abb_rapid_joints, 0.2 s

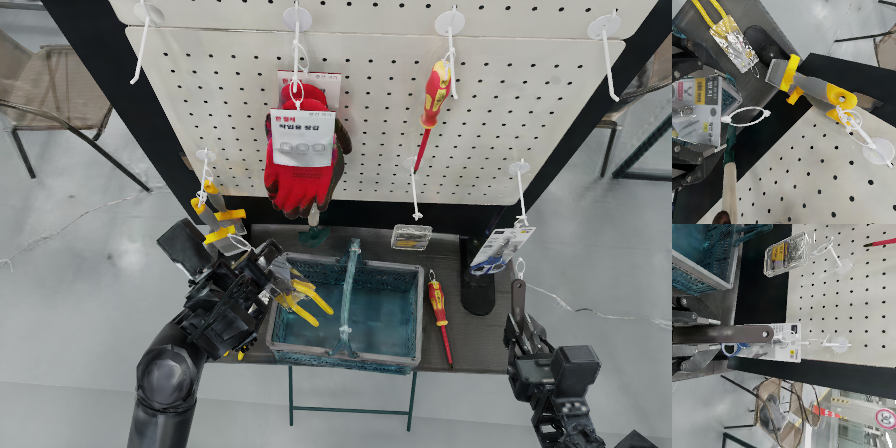R joints -7 -50 26 -120 -59 27 -35, 522 -226 293, 91 12 -40, 15 -99 3, 19. L joints -25 15 -6 -99 96 36 78, 587 216 325, 66 0 -75, 54 -70 47, 67. Camera 302 54 1060, 44 4 -90, 9 -100 -1
T_ROB_R: MoveAbsJ [-6.9,-50.4,25.5,-120.3,-59.4,26.9,-35.0], vmax, fine, tool0;
T_ROB_R: g_MoveTo 19.1;
T_ROB_L: MoveAbsJ [-25.3,15.1,-5.6,-99.1,95.9,36.2,78.3], vmax, fine, tool0;
T_ROB_L: g_MoveTo 67.4;

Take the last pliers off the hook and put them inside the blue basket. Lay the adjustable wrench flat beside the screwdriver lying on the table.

T_ROB_R: MoveAbsJ [-10.1,-46.8,27.7,-112.4,-59.5,33.9,-30.1], vmax, fine, tool0;
T_ROB_R: g_MoveTo 5.5;
T_ROB_L: MoveAbsJ [-25.2,10.2,-4.7,-87.4,97.2,32.0,73.2], vmax, fine, tool0;
T_ROB_L: g_MoveTo 50.3;
